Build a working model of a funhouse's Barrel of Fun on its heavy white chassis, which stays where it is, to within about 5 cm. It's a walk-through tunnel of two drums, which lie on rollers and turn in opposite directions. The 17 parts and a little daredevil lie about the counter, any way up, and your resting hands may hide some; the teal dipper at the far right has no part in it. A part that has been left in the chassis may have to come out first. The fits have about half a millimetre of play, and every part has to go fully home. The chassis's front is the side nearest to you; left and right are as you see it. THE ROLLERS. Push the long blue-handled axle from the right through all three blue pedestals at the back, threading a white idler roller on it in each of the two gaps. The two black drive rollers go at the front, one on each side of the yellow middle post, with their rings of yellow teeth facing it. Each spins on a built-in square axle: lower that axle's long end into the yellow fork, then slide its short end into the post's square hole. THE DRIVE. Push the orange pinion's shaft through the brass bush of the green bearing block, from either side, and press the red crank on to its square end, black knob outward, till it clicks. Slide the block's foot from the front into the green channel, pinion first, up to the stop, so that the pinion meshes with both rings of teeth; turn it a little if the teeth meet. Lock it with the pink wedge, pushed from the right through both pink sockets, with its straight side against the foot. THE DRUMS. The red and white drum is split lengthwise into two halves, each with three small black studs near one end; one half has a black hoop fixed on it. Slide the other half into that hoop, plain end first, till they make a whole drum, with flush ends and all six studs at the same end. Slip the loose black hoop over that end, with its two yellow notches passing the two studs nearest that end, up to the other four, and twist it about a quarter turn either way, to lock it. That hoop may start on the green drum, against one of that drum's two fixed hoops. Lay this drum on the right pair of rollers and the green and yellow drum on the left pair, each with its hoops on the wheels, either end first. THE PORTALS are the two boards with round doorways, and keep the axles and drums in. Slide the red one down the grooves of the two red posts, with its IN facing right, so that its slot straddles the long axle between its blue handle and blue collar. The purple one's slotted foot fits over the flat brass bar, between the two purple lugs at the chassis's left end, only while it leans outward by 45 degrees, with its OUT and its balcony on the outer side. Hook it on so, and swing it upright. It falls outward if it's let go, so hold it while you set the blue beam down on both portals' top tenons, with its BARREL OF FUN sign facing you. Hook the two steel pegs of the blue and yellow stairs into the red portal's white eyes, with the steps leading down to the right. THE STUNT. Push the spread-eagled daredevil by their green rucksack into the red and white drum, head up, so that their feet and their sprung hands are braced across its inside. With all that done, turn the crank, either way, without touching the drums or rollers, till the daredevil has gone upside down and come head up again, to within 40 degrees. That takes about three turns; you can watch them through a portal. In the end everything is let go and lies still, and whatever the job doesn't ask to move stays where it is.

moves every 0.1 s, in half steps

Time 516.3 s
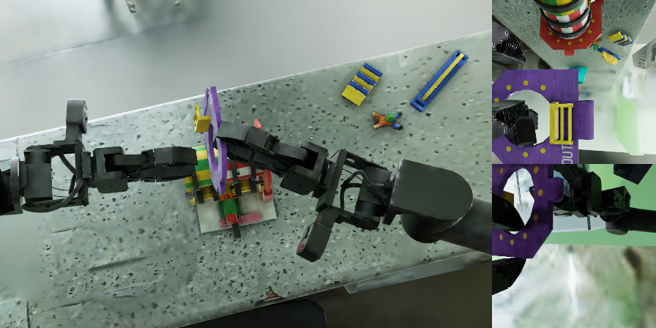C572 R489664313408483534518402502032e625658255 L479689311597518516517402503045e382655236

L482500500
L482500500
L482498498
L488500501
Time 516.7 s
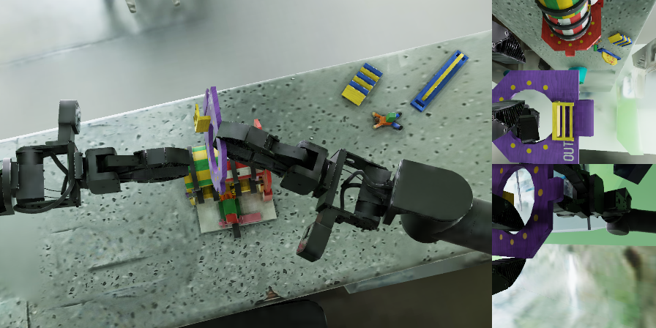C572 R489664313408483534518402502032e625658255 L476688310597518516517402503045e381655235

L494502501
hold
hold
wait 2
L496490496513498511482
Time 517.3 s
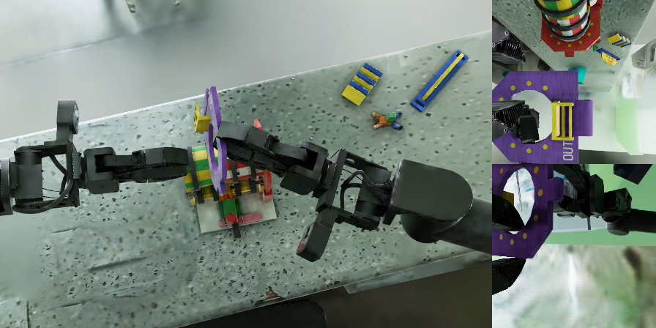C572 R489664313408483534518402502032e625658255 L476689310597519517519402502043e380654234

L497480490524498522482
L500468484528500525487
L502470482528500525495
L502470484528500527500
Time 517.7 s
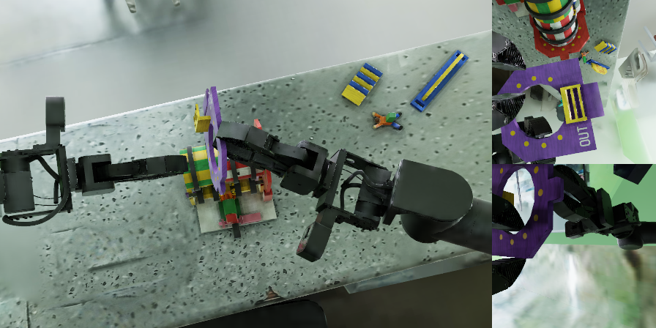C572 R489664313408483534518402502032e625658255 L475684308591533523537409484028e377649227

L502470482528500527500
L502470484530500525500
L502472484530500527500
L502472484528500527500
